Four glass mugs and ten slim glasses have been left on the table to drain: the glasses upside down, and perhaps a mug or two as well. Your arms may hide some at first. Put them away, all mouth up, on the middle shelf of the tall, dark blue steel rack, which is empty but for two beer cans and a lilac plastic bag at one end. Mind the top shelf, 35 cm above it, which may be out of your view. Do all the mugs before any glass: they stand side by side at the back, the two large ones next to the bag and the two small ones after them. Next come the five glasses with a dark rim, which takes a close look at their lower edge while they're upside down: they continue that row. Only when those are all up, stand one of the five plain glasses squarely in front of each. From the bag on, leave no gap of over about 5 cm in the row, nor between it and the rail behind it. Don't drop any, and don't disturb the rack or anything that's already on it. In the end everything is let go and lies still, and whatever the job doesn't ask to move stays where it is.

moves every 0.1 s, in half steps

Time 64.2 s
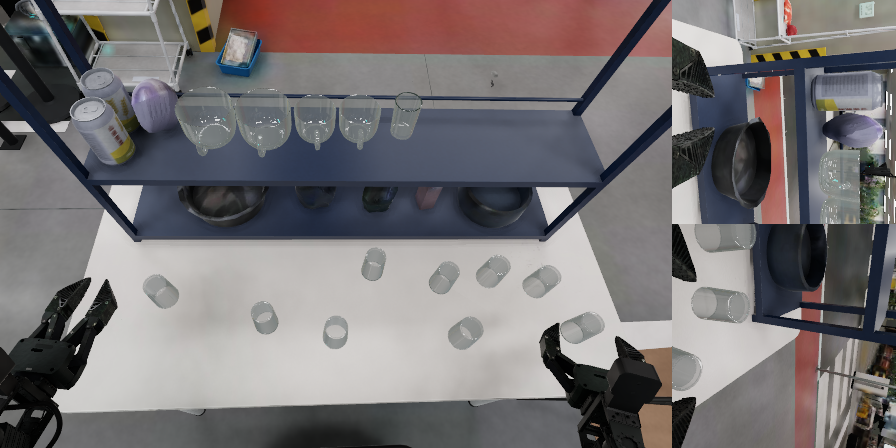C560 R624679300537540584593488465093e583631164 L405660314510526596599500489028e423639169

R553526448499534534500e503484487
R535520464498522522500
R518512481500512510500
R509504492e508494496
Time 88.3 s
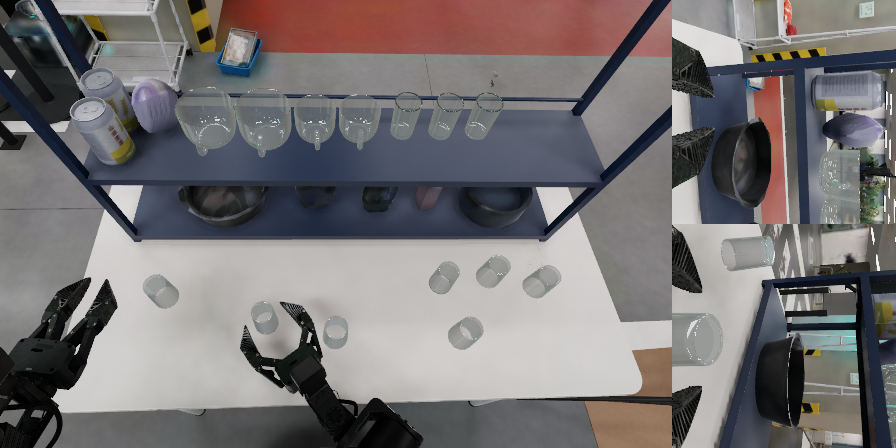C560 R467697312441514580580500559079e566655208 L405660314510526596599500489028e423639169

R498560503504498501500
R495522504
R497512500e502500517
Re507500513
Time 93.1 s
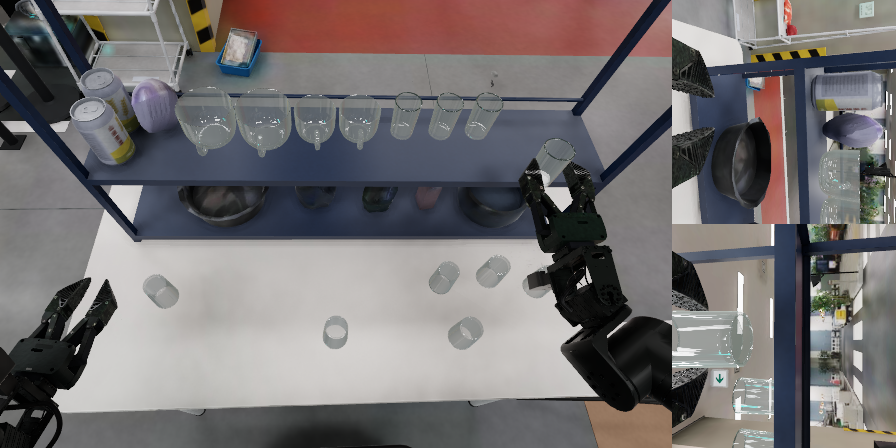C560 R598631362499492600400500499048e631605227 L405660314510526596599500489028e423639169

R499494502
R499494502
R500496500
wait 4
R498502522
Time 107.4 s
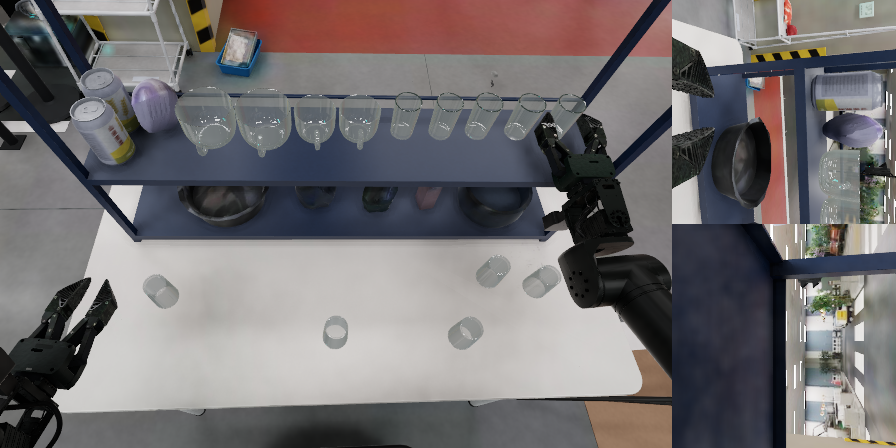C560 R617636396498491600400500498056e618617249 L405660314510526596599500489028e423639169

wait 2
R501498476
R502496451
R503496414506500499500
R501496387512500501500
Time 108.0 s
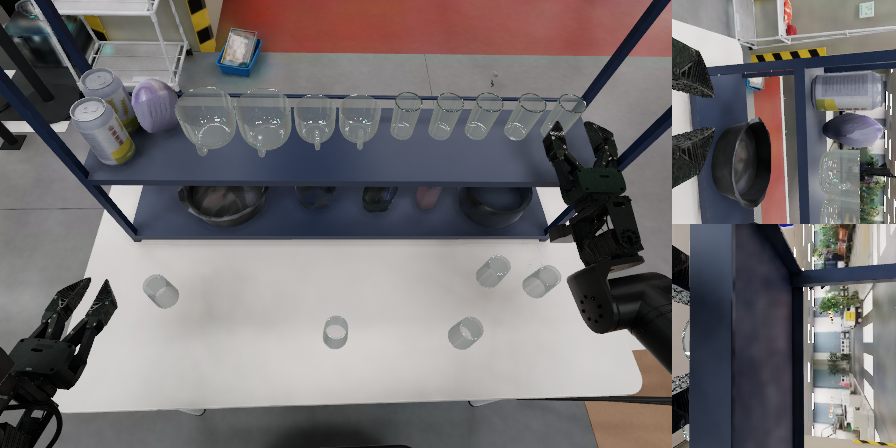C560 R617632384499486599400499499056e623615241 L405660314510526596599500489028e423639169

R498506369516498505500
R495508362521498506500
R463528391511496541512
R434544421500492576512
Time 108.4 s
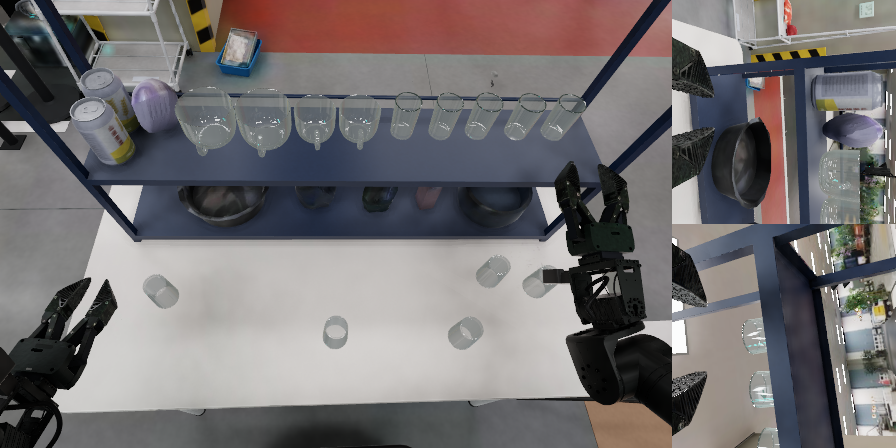C560 R614633360503475597403478497061e627615229 L405660314510526596599500489028e423639169

R406544465492490592521
R403546498487490599516
R406538493488492600519
R418544475487494601512
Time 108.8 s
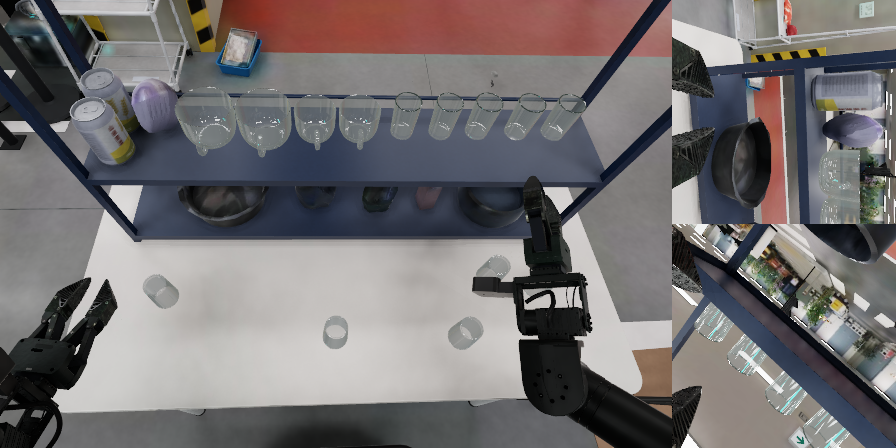C560 R597643357512489599442419498082e622623225 L405660314510526596599500489028e423639169

R431550449487496601512
R441550432488498600508e475542425
R451556414488502600507e471538397
R462560399487506599500
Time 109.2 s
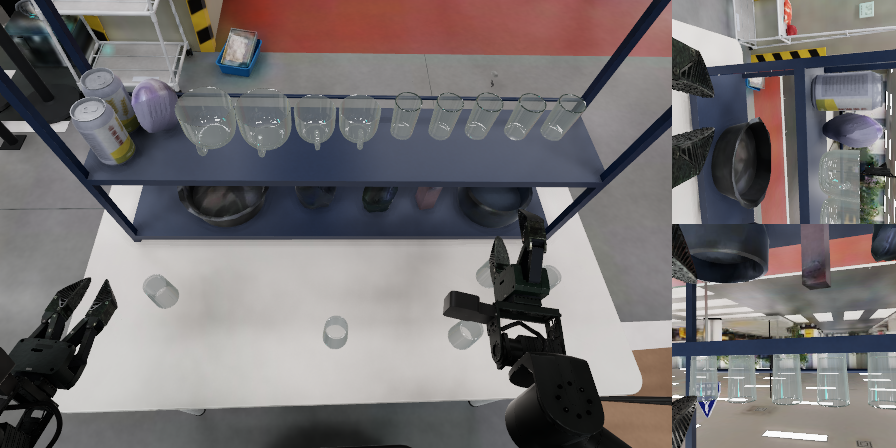C560 R585655343512508599513401506092e617630209 L405660314510526596599500489028e423639169

R466562387485508597500
R476562380485512595500
R484564374485518592500
R490566373483522588500
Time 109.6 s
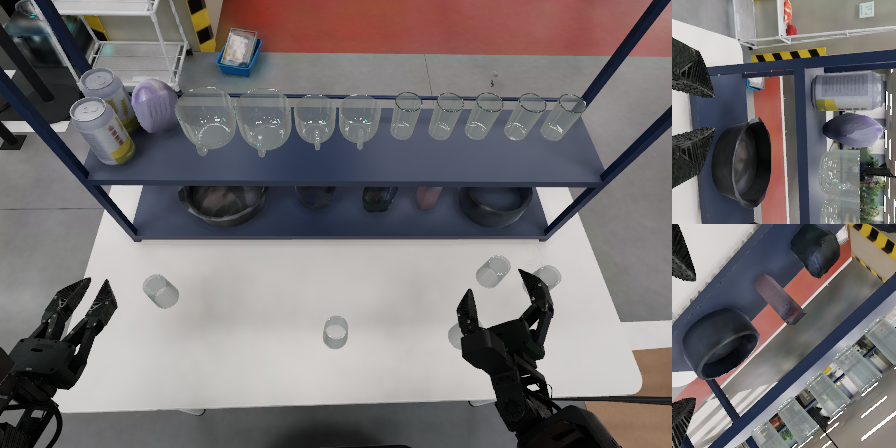C560 R578667319508526596575434511094e605630181 L405660314510526596599500489028e423639169

R490564376482524582500
R490564379482526579500
R491556394483526568500
R494548409486524555500
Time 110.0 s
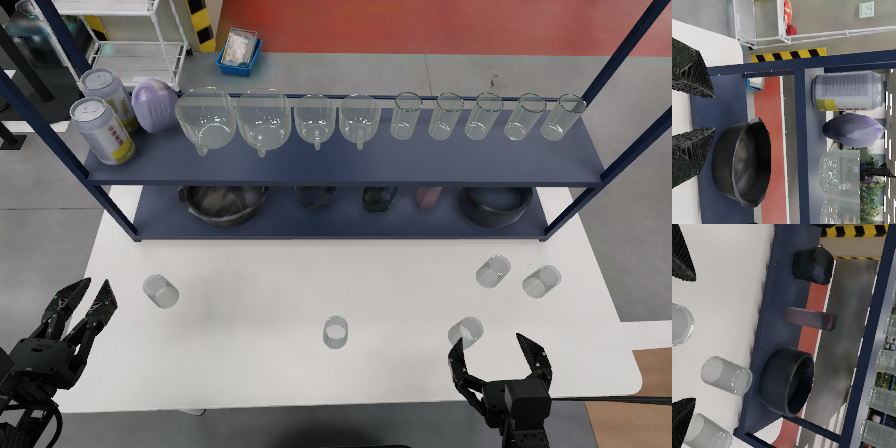C560 R574678298506540591599484501094e590623159 L405660314510526596599500489028e423639169

R492532435489516540500
R497528452490512525500e497468478
R498512476496506512500e513482493
R496508489
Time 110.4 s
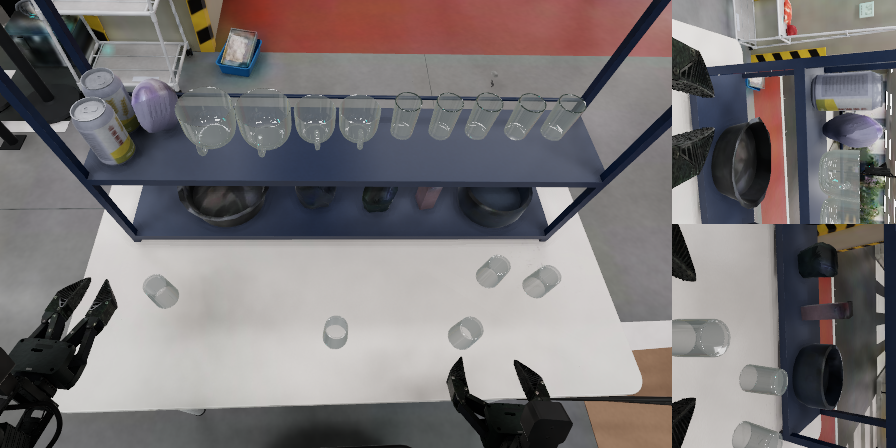C560 R574682290506545589600500494094e587618154 L405660314510526596599500489028e423639169

R498502496
hold
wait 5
R500522513507500501495
R502542524516500499495
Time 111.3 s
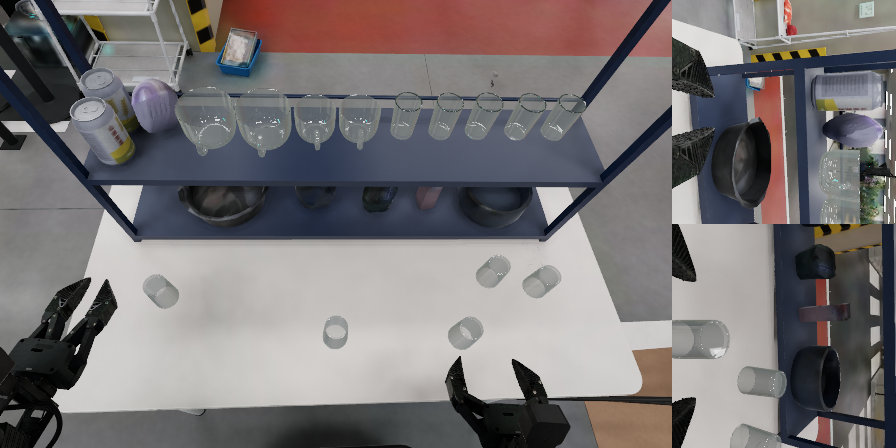C560 R573684291505542591600500495093e587620156 L405660314510526596599500489028e423639169

R502568537521502499488
R502580547524502498489e495580565
R501576551520500500490e505576575
R501562554517498498494
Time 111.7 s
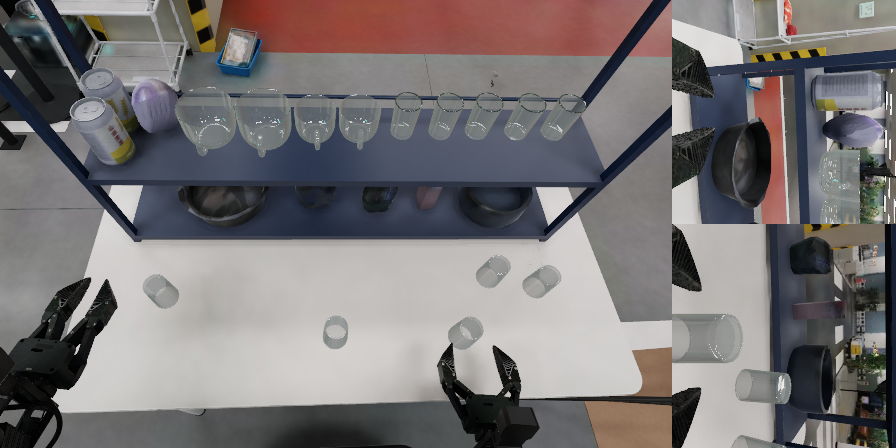C560 R574698300506527596600500494081e585633167 L405660314510526596599500489028e423639169

R502540547514500498500
R501530538510502500500e504538554
R500514523e513518533
R497506510
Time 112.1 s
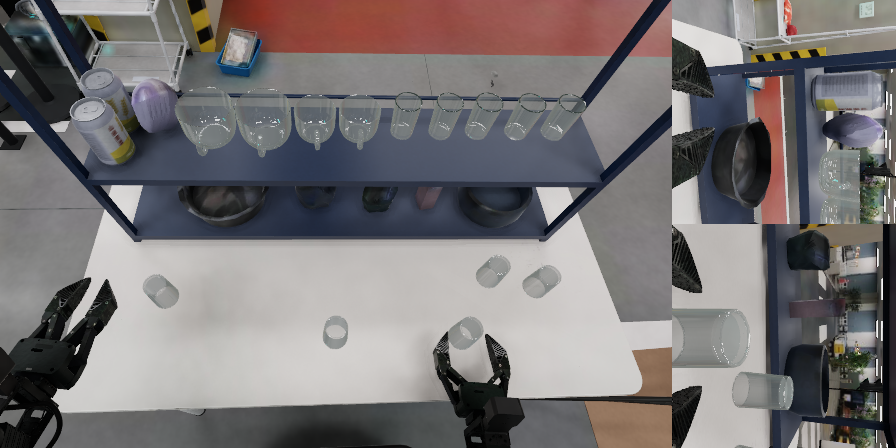C560 R574703306506521598600500494079e585640175 L405660314510526596599500489028e423639169

hold
hold
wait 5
R500500500500500500460
R500500500500500500460
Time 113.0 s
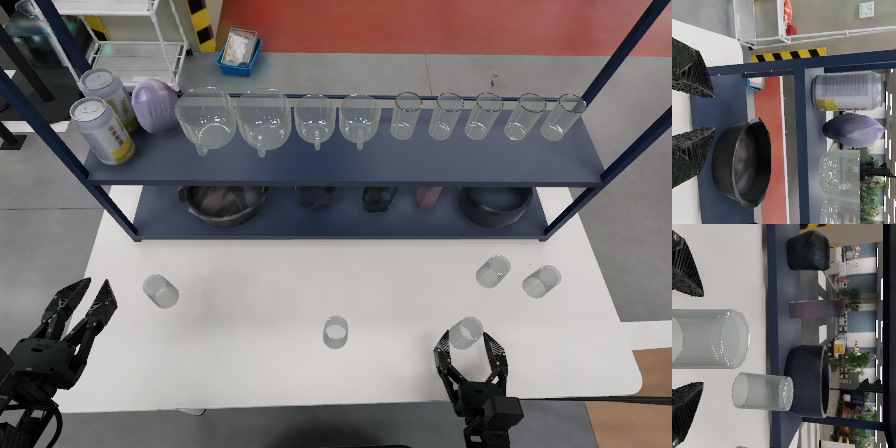C560 R574703306506521598600500494065e585640176 L405660314510526596599500489028e423639169

R500500500500500500463
R500500500500500500480
R500500500500500500487
R500500500500500500487
R500500500500500500487
R501476498500498500490
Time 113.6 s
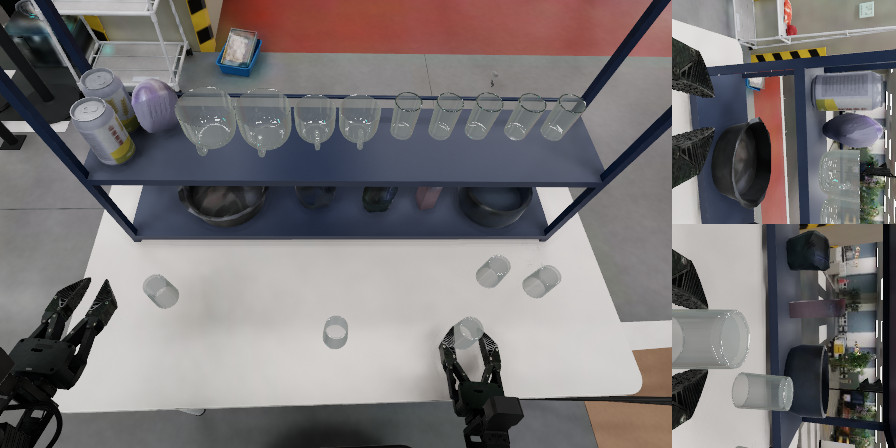C560 R574702306506521598600500494051e586639175 L405660314510526596599500489028e423639169

R501454496498494499490
R508416499501490488490
R514392501506488479490
R527378518515482458490
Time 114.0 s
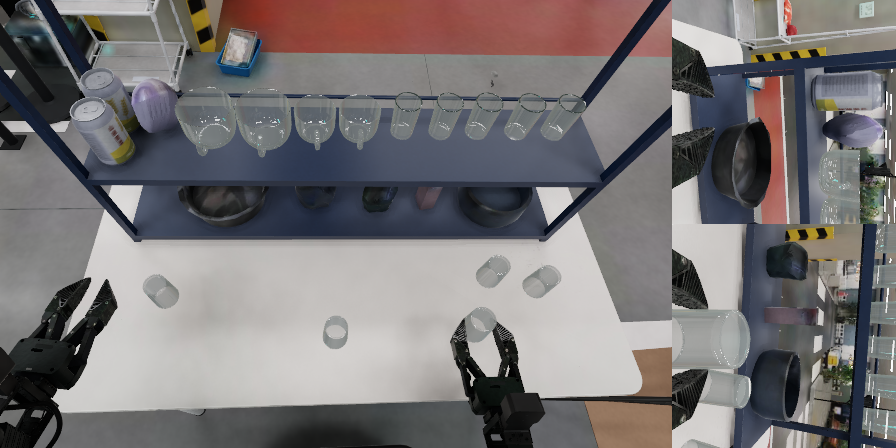C560 R576685307501518598599488501051e595632171 L405660314510526596599500489028e423639169

R535382530517480439490
R550390549523482422490
R556396558530484409490
R563404566531490405490
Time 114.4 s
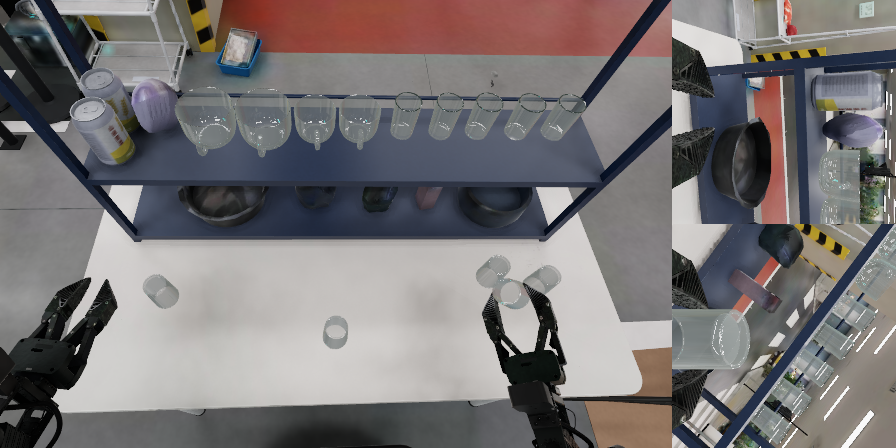C560 R586664317495502600574433505051e608625176 L405660314510526596599500489028e423639169

R562406571531494405490
R557414570529502404490
R555420570529508404490
R547430570524514407490
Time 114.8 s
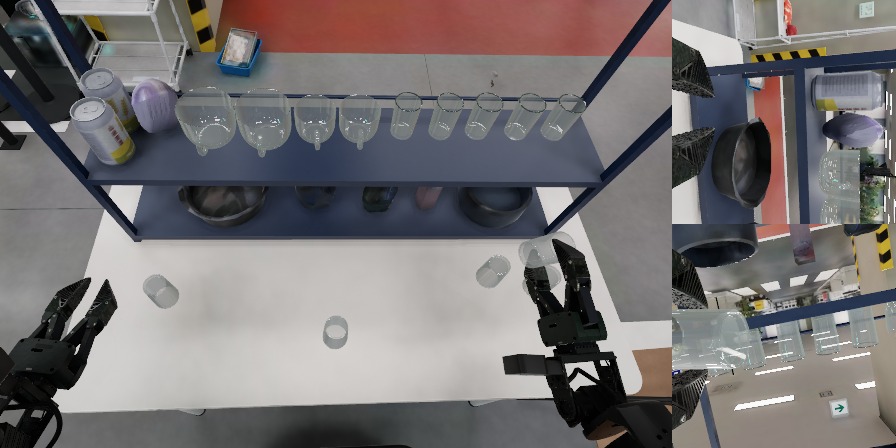C560 R598648331493487599510401487051e617623187 L405660314510526596599500489028e423639169

R545438570521520405490
R537446567515524405490
R537454567511528407490
R531460567508532408490
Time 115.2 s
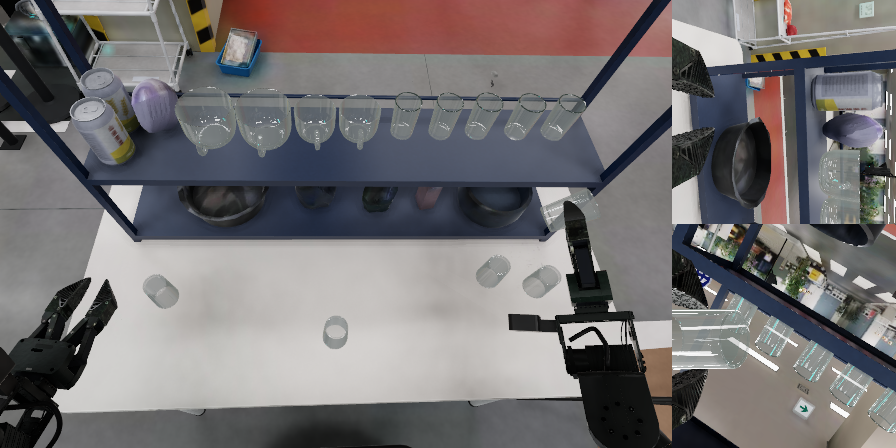C560 R607638344500480598440422484051e620625201 L405660314510526596599500489028e423639169

R531466567504534407490
R528470562499532413490
R530472559497532419490
R525476550496528434490
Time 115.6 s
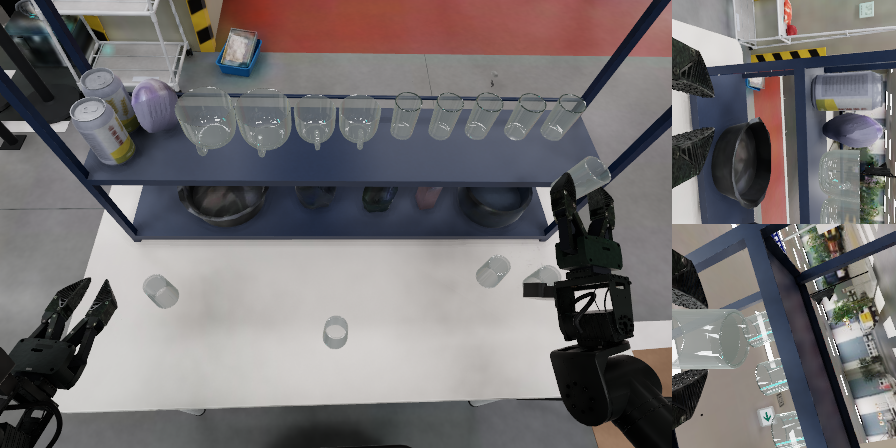C560 R612633356510479597404473504051e622625214 L405660314510526596599500489028e423639169

R521480542494524445490
R514484528495516461490
R508486519497510475490
R504492508499506489490
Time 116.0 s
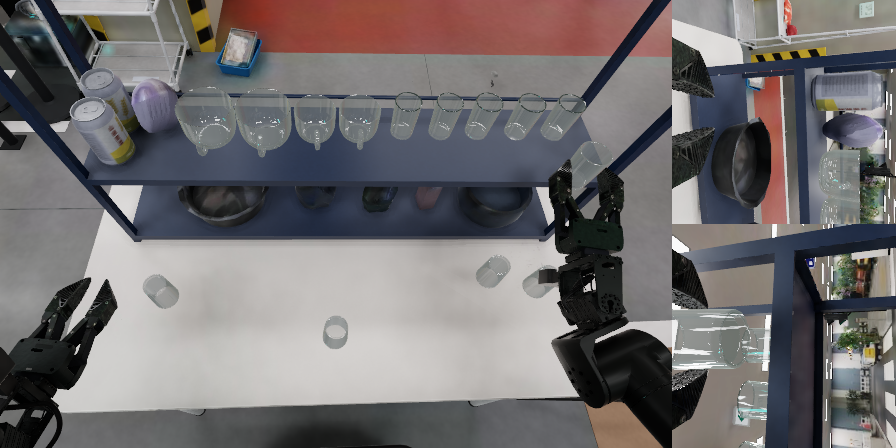C560 R615631361516480597401499516051e623623219 L405660314510526596599500489028e423639169

R502494504
hold
hold
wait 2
R505504526
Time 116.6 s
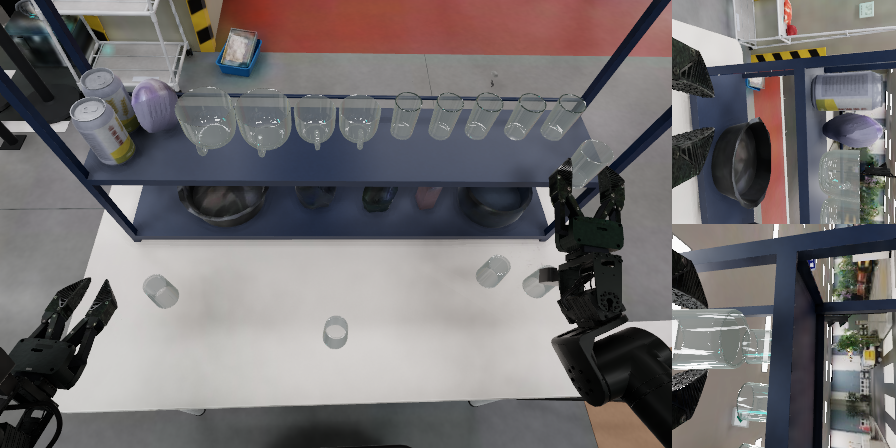C560 R615631363516480597401500516051e622624221 L405660314510526596599500489028e423639169

R508512555
R515512575
R515510585
R512512560
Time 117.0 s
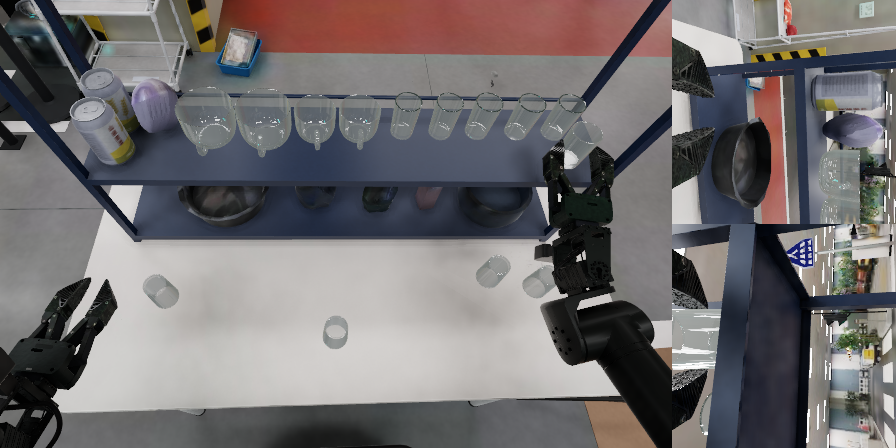C560 R618634377516480597401500516051e616630231 L405660314510526596599500489028e423639169

R505518532
R503514512
R500504503
hold
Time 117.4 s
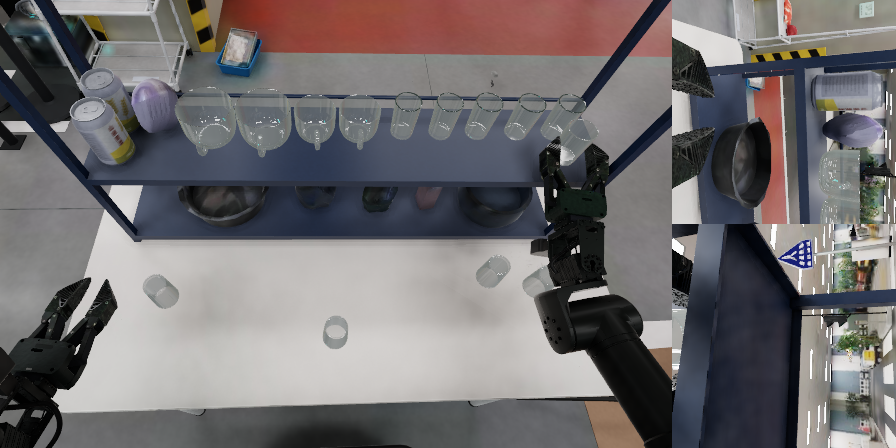C560 R618637379516480597401500516051e613632234 L405660314510526596599500489028e423639169

hold
hold
R500500500503500500514
R500500500501500498509
R499502502500500500507
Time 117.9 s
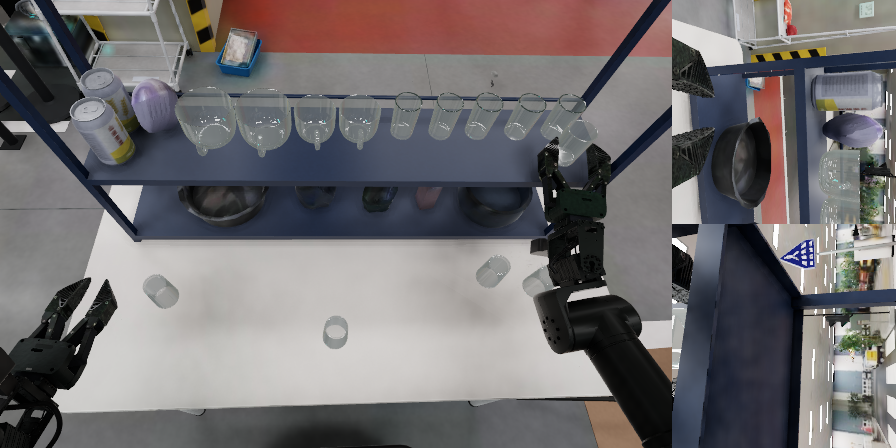C560 R618636379516479596401500516058e612632234 L405660314510526596599500489028e423639169

hold
hold
hold
hold
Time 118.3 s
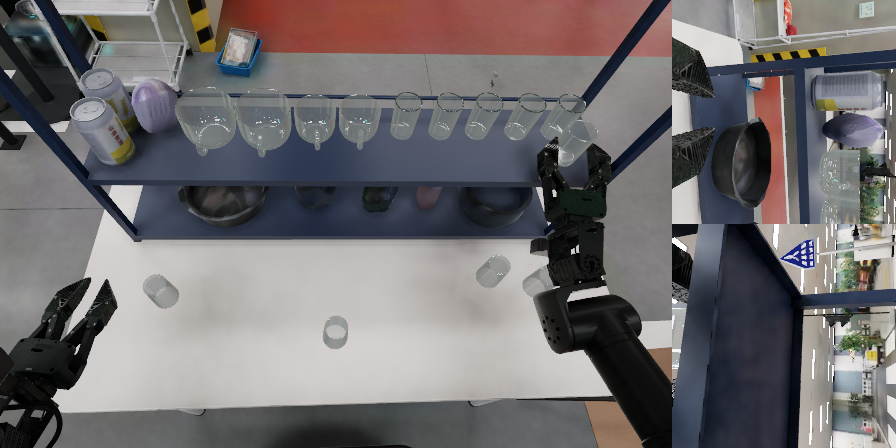C560 R618636379516479596401500516058e613632233 L405660314510526596599500489028e423639169

R495498474
R492494448
R489494413506492525500
R483490388514486547500
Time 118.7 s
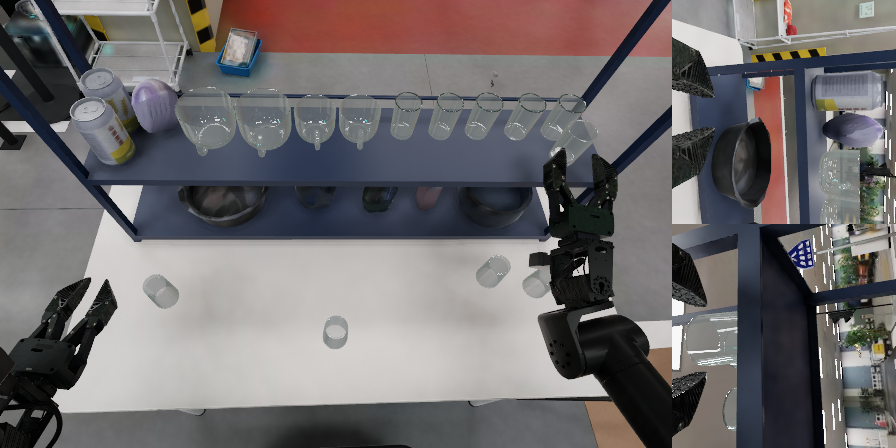C560 R616633367516476596402486512058e616631224 L405660314510526596599500489028e423639169

R486506398515482572505
R494514417513478594505
R502518438508482600513
R509524456501482600511
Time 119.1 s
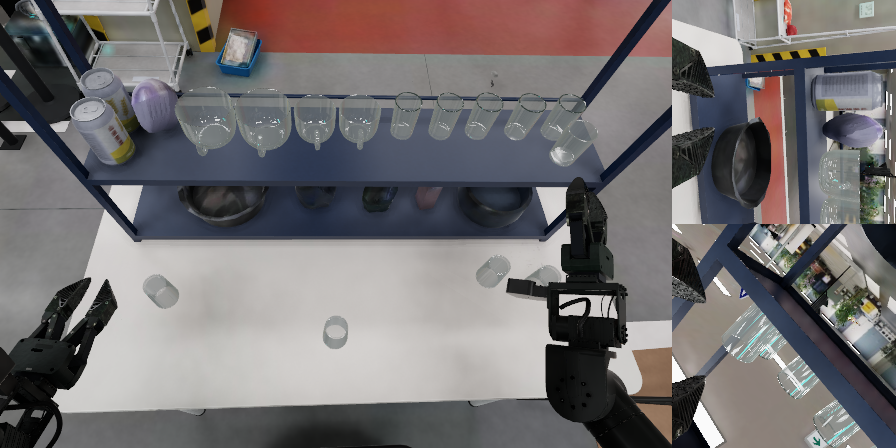C560 R616637352518480596433426497067e615632209 L405660314510526596599500489028e423639169

R509524466501486600517
R513524470500490601513
R511538466499494603514
R515542458497500602510
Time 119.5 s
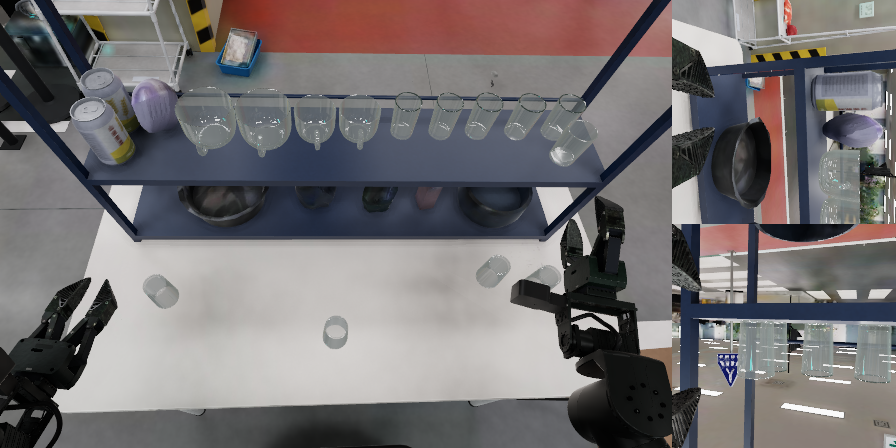C560 R618645346521497598505400496083e611634198 L405660314510526596599500489028e423639169

R512558449496504600510
R513566444494508602507
R512578439492516602506
R510580435491522599500
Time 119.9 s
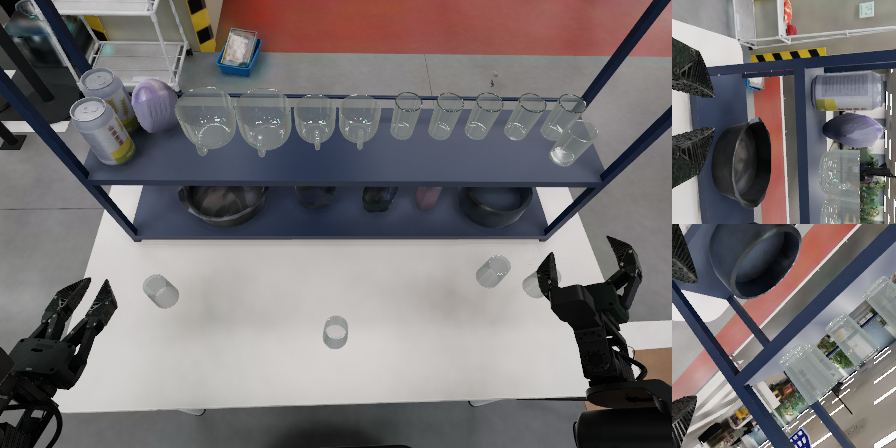C560 R618660335522520596573432498092e597641187 L405660314510526596599500489028e423639169

R506586434491526594500
R507586435490528588500
R506572444491526574500e448512485
R508556453493526558500e472504491
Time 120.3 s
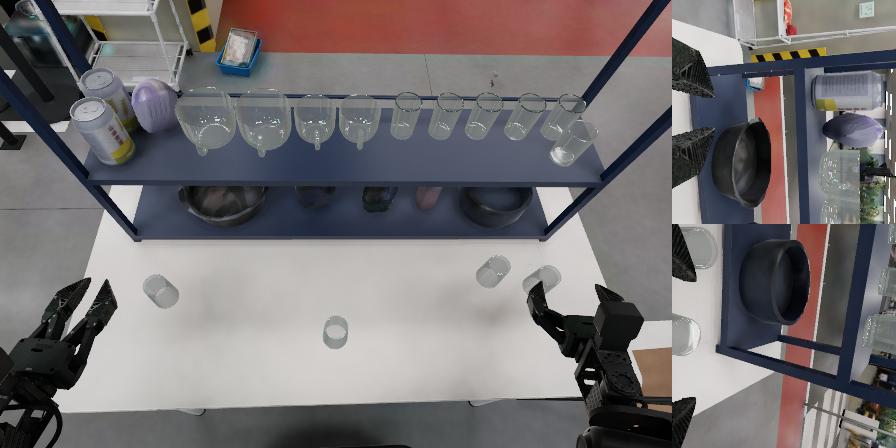C560 R618677323521540589598485484093e582645183 L405660314510526596599500489028e423639169

R506540466493518538500
R504530475495512526500
R505510491499506512500e505496496
R504500498e516492495
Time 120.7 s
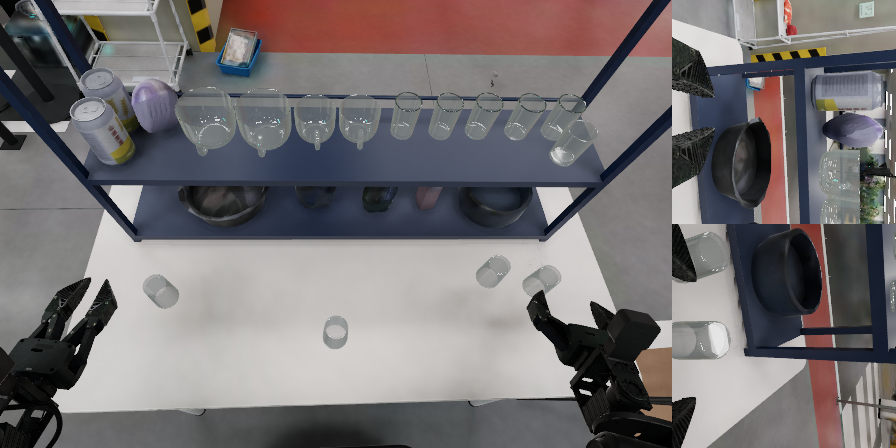C560 R619682319520545587597501477093e580646182 L405660314510526596599500489028e423639169

hold
R500504497
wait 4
R503522512507500498496
R506542522514500498500
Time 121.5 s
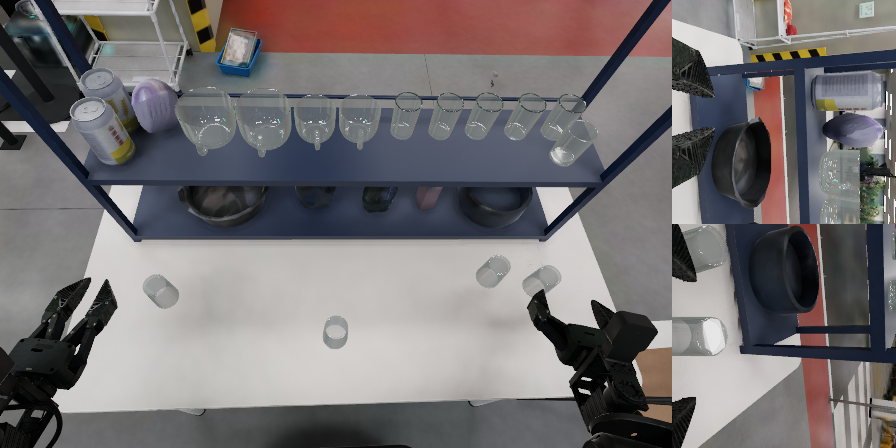C560 R620684321521541589597499477092e581646183 L405660314510526596599500489028e423639169

R503572532518500499488e507508523
R508582542524502496489e514516544
R507582546519500495489
R506568551515500497494
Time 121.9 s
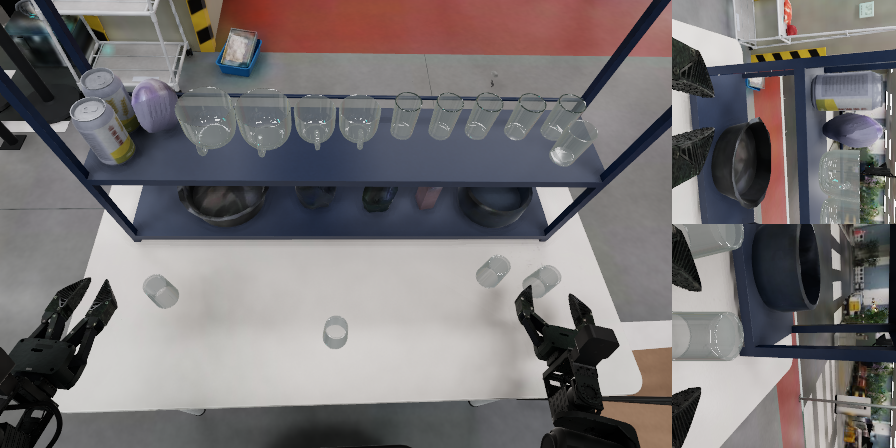C560 R622698329523526594597500477080e582649191 L405660314510526596599500489028e423639169

R507542546511500499500e520514566
R505530539507500501500e528504552
R503512522
R500504510
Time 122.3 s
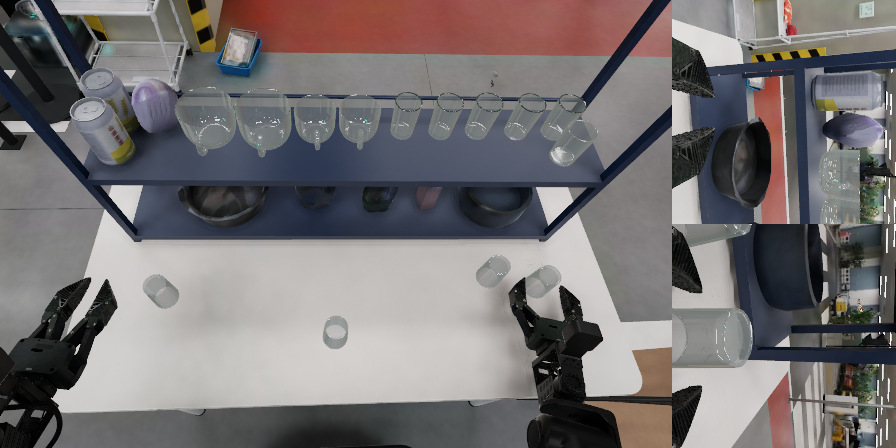C560 R623704334523522595597500477079e584651200 L405660314510526596599500489028e423639169

R500498503
R499496504
R499496504
R499496504
hold
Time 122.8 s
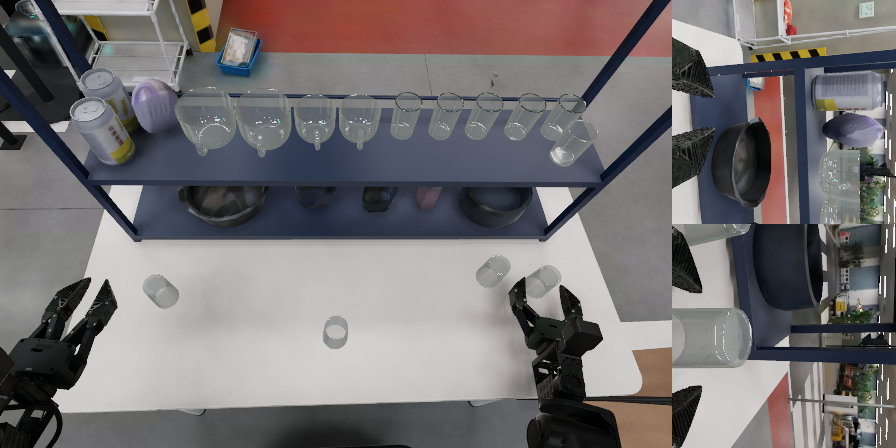C560 R623703335523522595597500477079e584651200 L405660314510526596599500489028e423639169

hold
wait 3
R500500500500500500460
R500500500500500500460
R500500500500500500464
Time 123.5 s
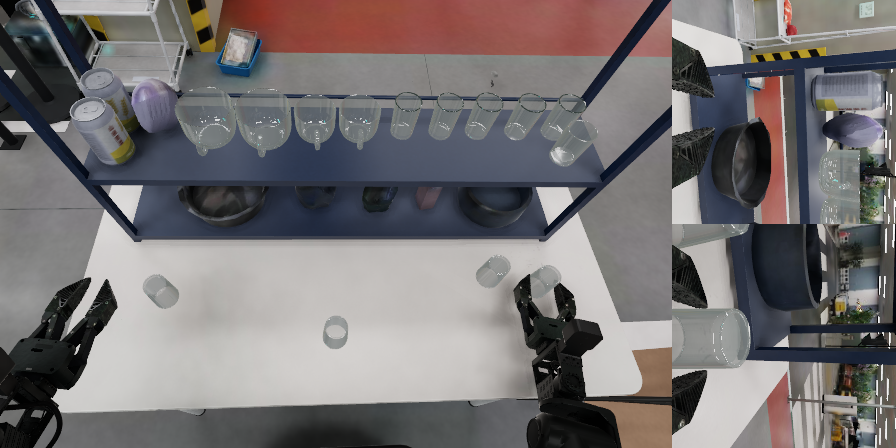C560 R623703335523522595597500477053e584651200 L405660314510526596599500489028e423639169

R500500500500500500480
R500500500500500500486
R500500500500500500486
R500500500500500500486
R500478497501496498490
R500454497501492498490
